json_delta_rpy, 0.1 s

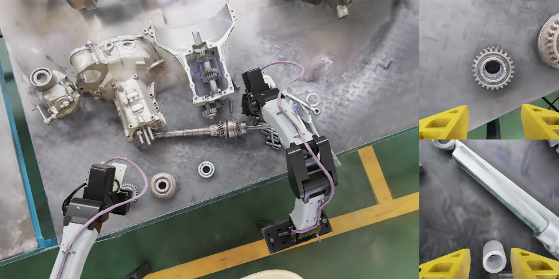R 416 -323 34, 23 -9 -97, -42 -91 -1, 32. L 272 166 135, 19 -10 -98, -46 -89 0, 42. Camera 130 -64 1187, 20 -7 -98, -33 -94 0

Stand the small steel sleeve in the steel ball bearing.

{"right": {"grip": 0.33}}
